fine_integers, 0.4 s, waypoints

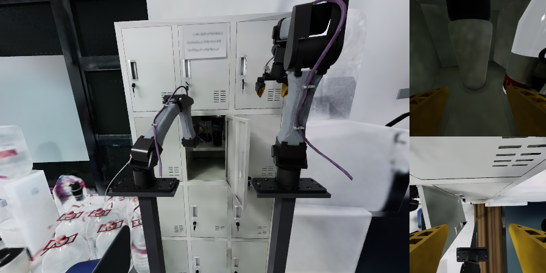R 276 -275 311, 47 -1 -88, -1 -100 0, 93. L 561 63 59, 96 -27 -3, -27 -96 -1, 90. Camera -395 7 274, 97 5 -23, 5 -100 -3
27601,-27514,31075,30441,-208,7581,9300,56080,6259,5891,21160,-3011,20466,8964

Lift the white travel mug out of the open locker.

27596,-27505,31082,30444,-208,7586,9300,64717,4772,5647,21320,-2580,20539,9030
